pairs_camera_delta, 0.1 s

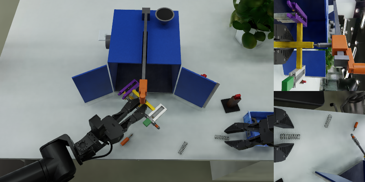R 344 173 850, -68 25 69, 15 -88 45, 36. L 21 43 805, 72 -59 37, 70 64 -33, 14. Camera 871, -1 -46 -89

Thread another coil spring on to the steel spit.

R: position x=-4 y=+0 z=+4 rotation rx=-0.1 ry=+0.0 rz=+0.1 grip=-1 | L: rotation rx=+0.1 ry=+0.0 rz=-0.1 grip=-14
